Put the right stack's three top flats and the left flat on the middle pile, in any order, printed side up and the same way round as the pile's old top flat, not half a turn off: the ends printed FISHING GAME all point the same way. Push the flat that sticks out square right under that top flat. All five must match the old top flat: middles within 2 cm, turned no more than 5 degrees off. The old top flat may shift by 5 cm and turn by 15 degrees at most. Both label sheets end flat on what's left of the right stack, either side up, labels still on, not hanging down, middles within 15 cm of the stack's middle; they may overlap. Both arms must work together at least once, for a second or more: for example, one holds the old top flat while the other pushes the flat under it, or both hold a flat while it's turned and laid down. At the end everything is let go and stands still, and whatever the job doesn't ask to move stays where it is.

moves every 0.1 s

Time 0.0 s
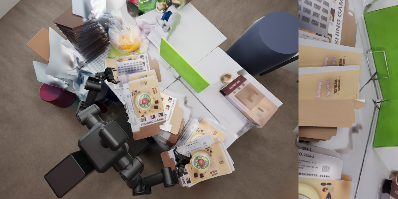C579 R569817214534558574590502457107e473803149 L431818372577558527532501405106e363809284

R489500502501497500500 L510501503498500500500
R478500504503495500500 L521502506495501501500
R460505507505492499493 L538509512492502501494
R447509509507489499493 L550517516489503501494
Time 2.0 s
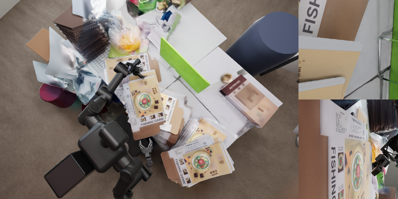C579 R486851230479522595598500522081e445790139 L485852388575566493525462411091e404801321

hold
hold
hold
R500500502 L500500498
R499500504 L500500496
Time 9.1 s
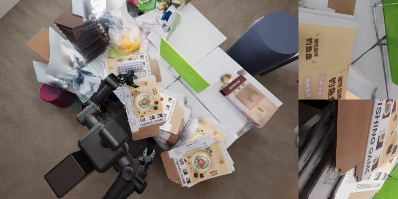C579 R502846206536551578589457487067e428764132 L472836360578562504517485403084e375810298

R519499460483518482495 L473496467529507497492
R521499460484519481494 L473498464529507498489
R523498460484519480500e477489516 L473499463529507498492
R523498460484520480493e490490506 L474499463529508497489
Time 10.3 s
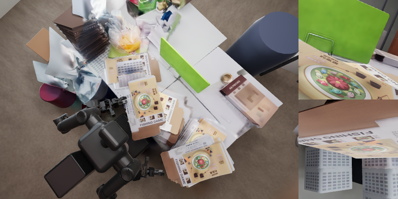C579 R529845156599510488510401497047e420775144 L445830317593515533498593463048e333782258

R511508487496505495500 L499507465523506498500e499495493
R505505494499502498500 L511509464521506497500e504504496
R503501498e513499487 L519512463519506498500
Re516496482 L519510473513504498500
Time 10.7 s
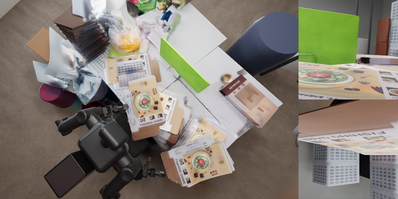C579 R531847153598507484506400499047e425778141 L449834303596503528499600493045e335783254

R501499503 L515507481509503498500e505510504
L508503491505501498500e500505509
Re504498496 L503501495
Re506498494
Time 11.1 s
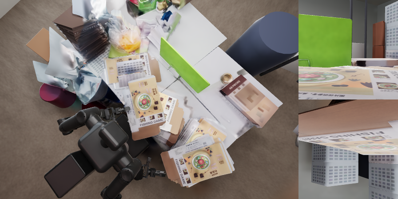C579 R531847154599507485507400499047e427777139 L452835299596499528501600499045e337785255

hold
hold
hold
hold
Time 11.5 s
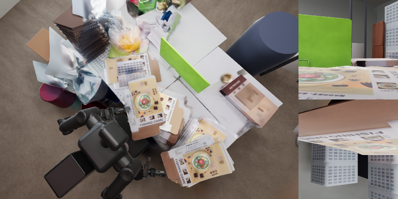C579 R531846154599507485507400499047e428777139 L452835299596499527501600499045e337785255

hold
hold
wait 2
R499508500
R499517499
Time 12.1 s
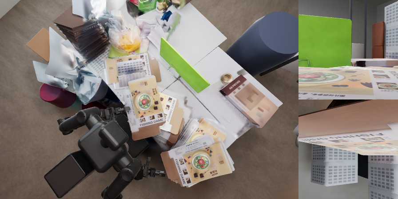C579 R531848154599507485507400499047e429778138 L452835299596499527501600499045e336785255

R500528499e520515496
R501533499e526518496
R509525501
R515515499
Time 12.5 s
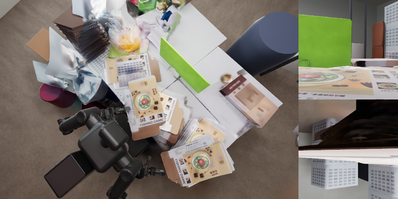C579 R532859153599507485507400499047e437784138 L452835299596499527501600499045e336785255

R523506497
R528501496e525506492
R531499496500501500493e527505491
R530499498499500500493
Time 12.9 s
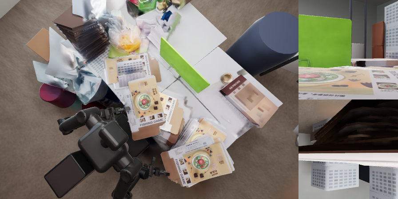C579 R543860151598508484507400499043e445787136 L452835299596499527501600499045e336785255

R522500498500500499484
R516500497500500499487
R509500498500500500473
R504500499500500500479
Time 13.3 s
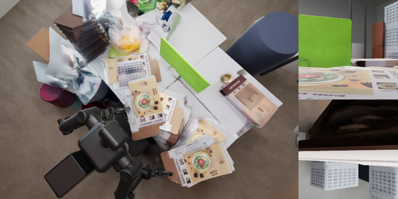C579 R548860151599507484507400499019e448788135 L452835299596499527501600499045e336785255

R501500499500500500487
R501501499500500500494
R501501499500500500494
R501501499500500501494
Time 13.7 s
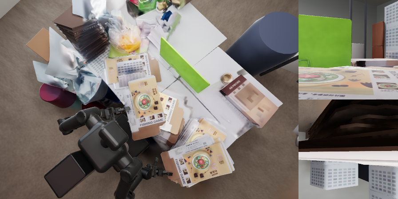C579 R548860151599507484507400499016e448788135 L452835299596499527501600499045e336785255

R501501499500500501484
hold
R499501494500498500490
R499501488500496500490
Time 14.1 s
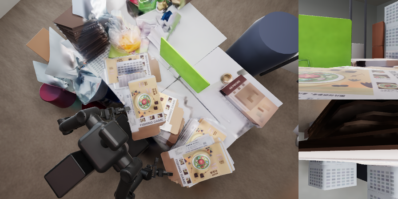C579 R549859150599506487506400499015e449787134 L452835299596499527501600499045e336785255

R498501479499493501490
R497501473499491501490
R497501470499491501490
R496502470499491501490
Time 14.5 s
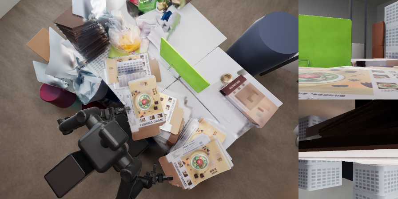C579 R549859141600506500506400499015e453781128 L452835299596499527501600499045e336785255

R496502470498491501490
R496502470498491501490
R497502471499491501490
R497502471499491501490
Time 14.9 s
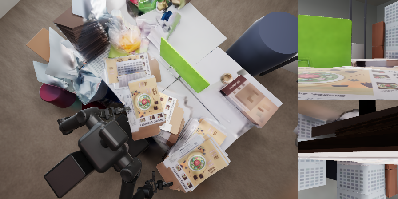C579 R548859130599506514506400500015e460777125 L452835299596499527501600499045e337785255

R496502471499490501490
R496503472499490501490
R497503475499491501490
R497503477499491501490
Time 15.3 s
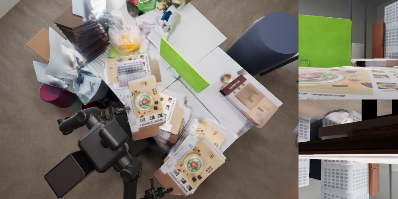C579 R547859119596506528506400501014e469778125 L452835299596499527501600499045e337785255

R498503484499494501514
R499504491499497501500
R498502497500499500519
R500500500500500500512
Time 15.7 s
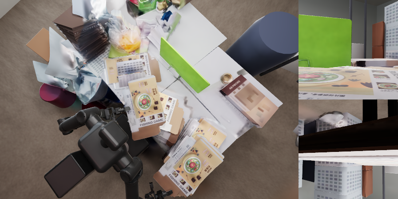C579 R547860115595507532507400502032e473781127 L452835299596499527501600499045e337785255

R492499501500502500516
R484499500500504500511
R470500499500508500507
R463500499500510500500e456489496
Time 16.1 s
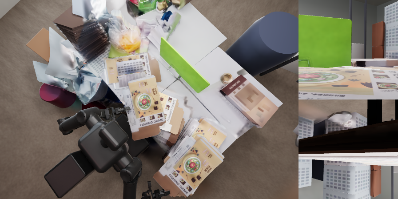C579 R539860115597507524507400503045e465778125 L452835299596499527501600499045e337785255

R459500500501510501500e454491500
R462497497501512499500
R470498499500509499500
R478499500500506500500
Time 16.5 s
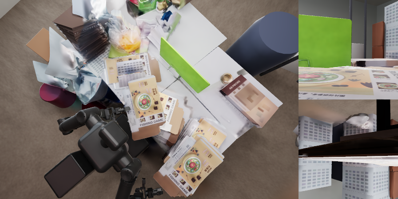C579 R525860114599507510507400501045e450775126 L452835299596499527501600499045e337785255

R490498500
R496499501
hold
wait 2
R501489506500500502500
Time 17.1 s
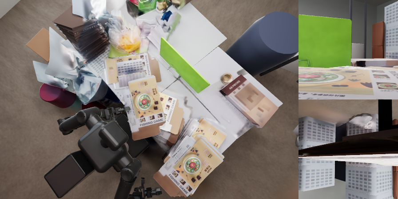C579 R524860115599507508507400501045e448775126 L452835299596499527501600499045e337785255

R502480511500501504500
R503467522500502507509
R503460531500502511509
R505467544501502515514
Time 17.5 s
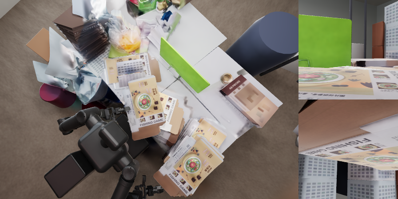C579 R526848125597523505523403501054e441756122 L452835299596499527501600499045e337785255

R507479551501503519510
R509488560502504521515
R510493563501505521511
R511496565502504521516
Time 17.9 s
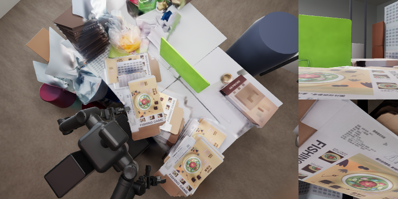C579 R528845144587550498550413499070e439747121 L452835299596499527501600499045e337785255

R511498566502503521511
R511503557502503516510
R510509549503502511505e532545501
R507512531502500505500e520534504
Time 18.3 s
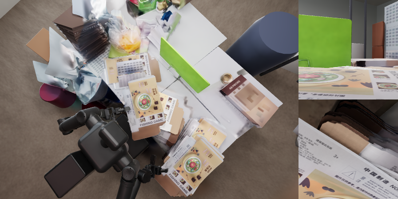C579 R532849166570571494571430495083e452760120 L452835299596499527501600499045e337785255

R506511519
R501508506
R501502502
hold
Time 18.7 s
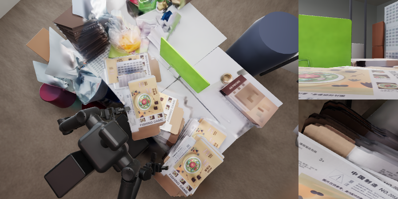C579 R532851170570571495571430495083e454765121 L452835299596499527501600499045e337785255

hold
R501507500500500501500
R501514500
R501525501
R501533501
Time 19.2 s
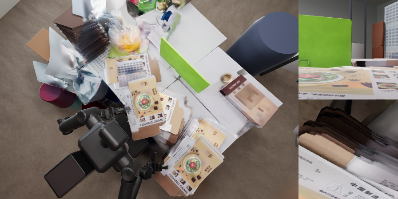C579 R533858169569572495572431495083e455769122 L452835299596499527501600499045e337785255

R500528501
R500520501
R500511501
R500504500
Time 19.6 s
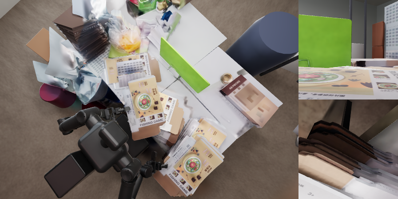C579 R533865170569572495572431495083e455773124 L452835299596499527501600499045e337785255

hold
hold
R500502500
R500504500
R499504500
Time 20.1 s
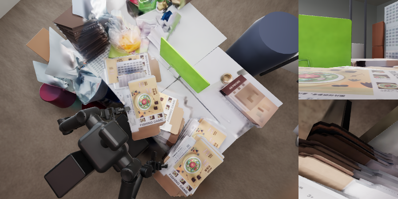C579 R533866169569572495572431495083e455774124 L452835299596499527501600499045e337785255

R499505501
R500506501
R500504500
R500504500
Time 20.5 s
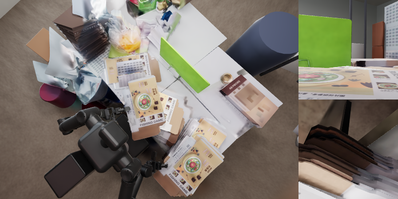C579 R533867170569572495572430495084e456775124 L452835299596499527501600499045e337785255

R499505500
R500500500
R500500500
hold
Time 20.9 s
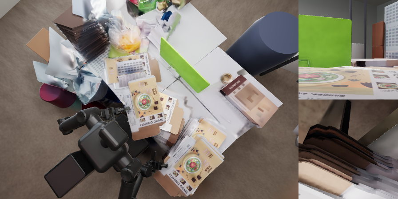C579 R533868170570572495571430494085e456775125 L452835299596499527501600499045e337785255

hold
R500503500
R500506500
R499505500
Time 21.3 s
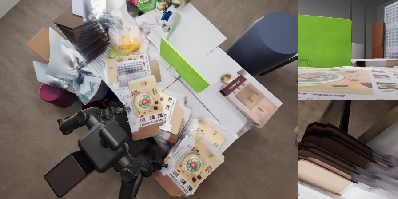C579 R534868170570571495571430495086e456776125 L452835299596499527501600499045e337785255

R497504499
R491504500
R487505500
R479505500
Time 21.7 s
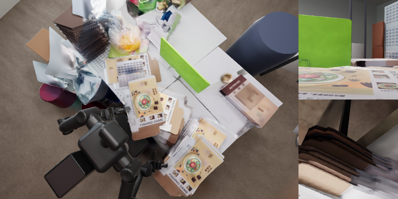C579 R532868170571570495570429495086e455775125 L452835299596499527501600499045e337785255

R474505501
R472505502
R472505501
R472505501
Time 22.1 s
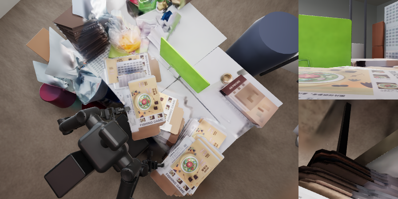C579 R524868171571570495570429495086e450774125 L452835299596499527501600499045e337785255

R473505501
R481505500
R489504500
R493504500
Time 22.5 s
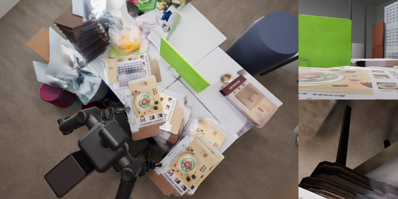C579 R520868171571571495570429495086e447773126 L452835299596499527501600499045e337785255

R494504500
R494504499
R494504499
R494504499
R494504499
R500498500500500495489
R506491500499500489489
R507488500498500482472
R507487501498500476477
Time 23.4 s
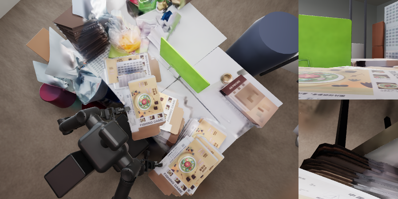C579 R523864171584553494553415496064e443775128 L452835299596499527501600499045e337785255

R503492499498500476465
R504493499499500475476
R503493499498501475465
R502493499498501475476
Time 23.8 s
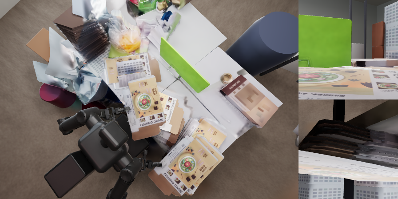C579 R524859171598517493517402499023e437782136 L452835299596499527501600499045e337785255

R501496501499500480477e506520513
R501498500499500486488e512516507
R502492503499499493490
R501488501500500499494
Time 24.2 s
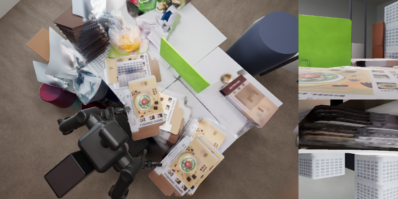C579 R525856171600500493500400500005e439787139 L452835299596499527501600499045e337785255

R500483500500500500495
R499481499e505488487
R500487500e506492490
R501493503
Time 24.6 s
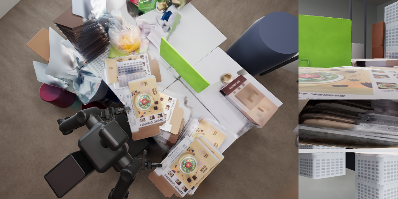C579 R524851171600501492501400500004e439783136 L452835299596499527501600499045e337785255

R500498502
R500498501
R500498501
R500498501
R500498501
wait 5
R500490500
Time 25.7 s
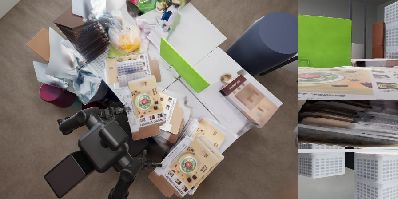C579 R524850171600500493500400500004e439782135 L452835299596499527501600499045e337785255

R500481500
R498469502
R496460505500498500496
R485469520500493501496e503478485
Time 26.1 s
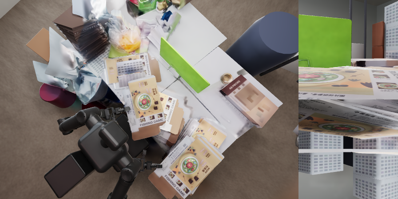C579 R523837174600499495499400500004e438776131 L452835299596499527501600499045e337785255

R475482533500489501496
R466493544501485501496
R461498550501483501496
R459502552500483501496
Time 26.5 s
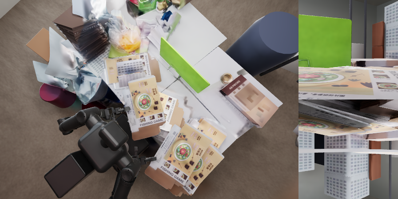C579 R509832192599499517499400500004e440774129 L452835299596499527501600499045e336785255

R460502553500483501496
R460503553500483502496
R476503531500490501496e505510504 Le500500501
R492503509500497501496e507506501 Le500500501
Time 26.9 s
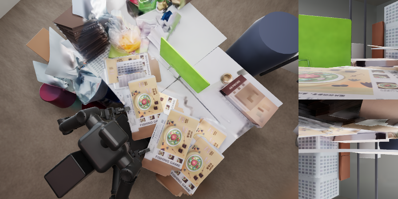C579 R497833208594500534500400500004e443778130 L452835299596499527501600499045e336785255

Re511505499 Le500500500
Re512505499 Le500500500
R501499502e512506499 Le500500500
R501499502
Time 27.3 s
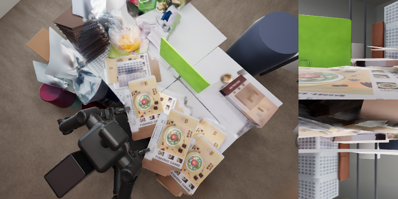C579 R497833208594500535500400501004e446780130 L452835299596499527501600499045e336785255

hold
hold
hold
hold
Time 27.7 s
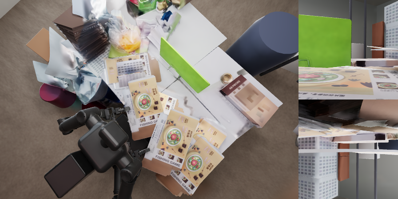C579 R497833208594501535500400501004e447780130 L452835299596499527501600499045e336785255

hold
hold
hold
hold
R503500508500495500496
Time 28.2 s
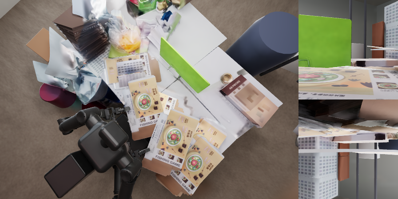C579 R497833209593501536501400501004e449780130 L452835299596499527501600499045e336785255

R506500517501491500496
R511500532501483499496
R514500542500477499496
R513498546501475499496
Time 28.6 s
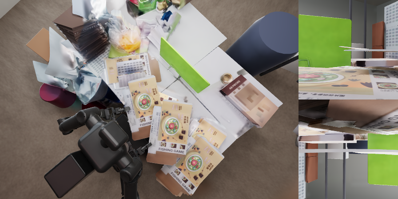C579 R501834222581501559501400501004e464783128 L452835299596499527501600499045e336785255

R511498548501475499496
R505499550501475499496
R500499551501476499496
R493500551500476499496
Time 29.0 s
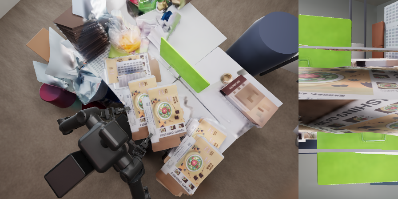C579 R501834243554501584501400500004e482785131 L452835299596499527501600499045e336785255

R489500552500476498496
R491501540500481499496
R495500528500487499496
R498501514500494499496
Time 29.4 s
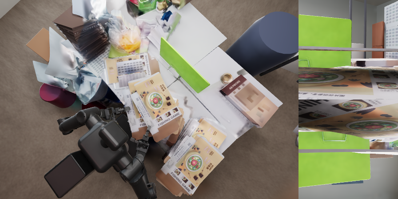C579 R498834258532500595500400500004e491787136 L452835299596499527501600499045e336785256

R501500504
hold
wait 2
L509499502
L517498504500500501500
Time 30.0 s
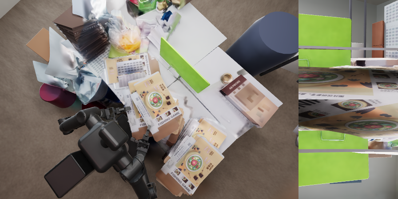C579 R498834258532500595500400500004e492788136 L454835300596500527500600499045e338787256

L529496506501499501492
L537495508501498500492e516522511
L538495509501499499484e516523517
L535497507500501500487
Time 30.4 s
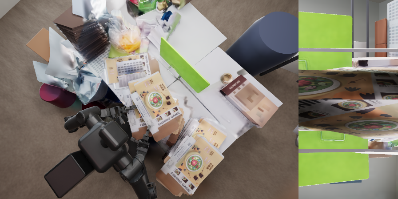C579 R498834258532500595500400500004e491788136 L468834303596501529499600500031e343795259

L524499505500500500476
L515498504500500499481
L507501502500500500479e502504510
L502500500500500500488e498501509
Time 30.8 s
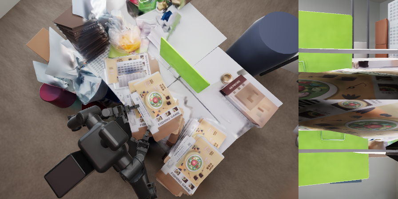C579 R498834259532500595500400500004e491788136 L473834305596500529500600500004e347798262

hold
hold
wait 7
R500501500500500500514
R500501500500500500505
